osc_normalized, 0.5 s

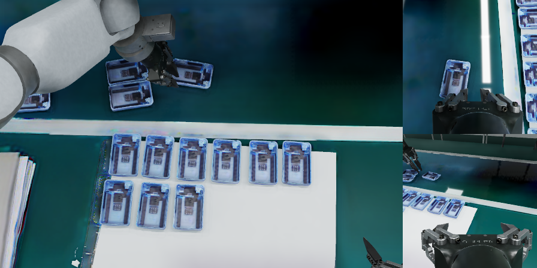R 295 -339 180, 77 23 -60, 28 -96 -1, 102. L 638 66 70, 6 -34 -94, -100 0 -6, 25. Camera 154 -5 1020, 35 1 -94, 3 -100 0

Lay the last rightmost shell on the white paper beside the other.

[0.000, 0.000, 0.000, 0.000, 0.000, 0.000, -1.00, 0.070, 0.005, -0.024, -0.004, 0.001, -0.197, 0.50]
